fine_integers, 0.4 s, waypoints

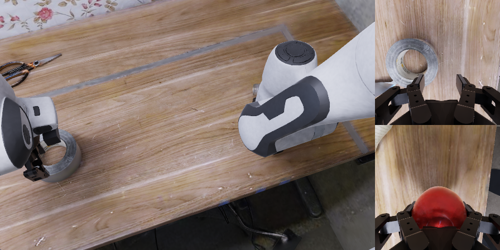R 400 -274 62, 1 -1 -100, -100 1 -1, 64. L 481 250 137, 1 -1 -100, -100 0 -1, 52. Camera 53 57 891, 47 -17 -87, -34 -94 0
39993,-27411,6199,22031,-22308,225,6442,48091,25007,13713,-22193,22210,-239,5197

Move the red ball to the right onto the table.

39989,-28081,3965,22193,-22146,87,2441,49435,24640,10742,-22292,22176,-143,5200
